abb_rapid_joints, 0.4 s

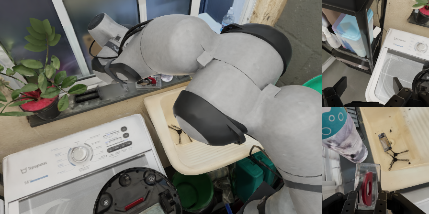R joints 29 41 -32 -88 -5 116 131, 669 -387 348, -12 -43 -90, -81 57 -16, 32. L joints 4 -64 6 -160 1 127 7, 355 379 613, 52 -1 -86, -1 -100 1, 88. Camera 148 0 994, 46 -40 -79, -66 -75 0
T_ROB_R: MoveAbsJ [29.0,40.9,-32.2,-88.0,-5.1,115.7,130.7], vmax, fine, tool0;
T_ROB_R: g_MoveTo 31.7;
T_ROB_L: MoveAbsJ [3.9,-64.2,5.6,-160.4,0.9,126.8,7.0], vmax, fine, tool0;
T_ROB_L: g_MoveTo 88.4;

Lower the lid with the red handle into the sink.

T_ROB_R: MoveAbsJ [28.2,42.6,-32.0,-86.3,-5.1,115.9,130.1], vmax, fine, tool0;
T_ROB_R: g_MoveTo 0.0;
